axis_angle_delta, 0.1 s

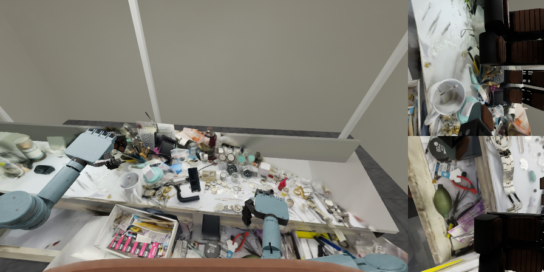R 385 -203 27, -19 17 -97, -68 68 26, 126, tips -77 -48 122, -116 -189 105, -92 -203 99, -14 -81 61, 5 -92 52. L 508 330 249, 26 3 -97, 96 11 26, 35, tips -72 78 104, -74 121 111, -53 134 111, -12 83 62, 8 92 53. Base. Camera 57 0 704, 78 1 -63, 1 -100 -1

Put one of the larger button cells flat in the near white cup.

right position: 0.3 0.3 -0.1; rotation: 0.01 0.02 -1.00 2.2; gripper: 12.8; thumb: 0.0 0.0 0.0; index: 0.0 0.1 0.0; middle: 0.0 0.1 0.0; ring: 0.0 0.0 0.0; little: 0.0 0.0 0.1
left position: 0.0 0.0 0.0; rotation: 0.13 -0.87 0.48 0.2; gripper: 3.6; thumb: 0.1 0.1 -0.1; index: 0.0 -0.1 0.0; ring: 0.0 0.0 0.0; little: 0.0 0.0 0.0
base: 0.0 0.0 0.0
